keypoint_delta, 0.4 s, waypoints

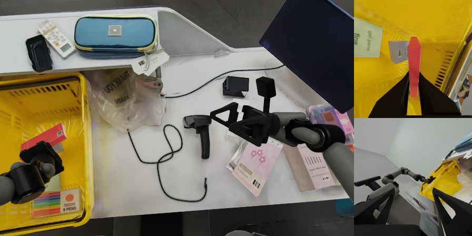R 111 556 193, -94 -35 -5, -31 75 58, 89. L -378 749 178, -38 67 64, -34 -74 58, 17. Camera 896, 1 94 34, 100 -1 0

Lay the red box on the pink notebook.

R482524478529459602511485539 L530363486518487516500464538
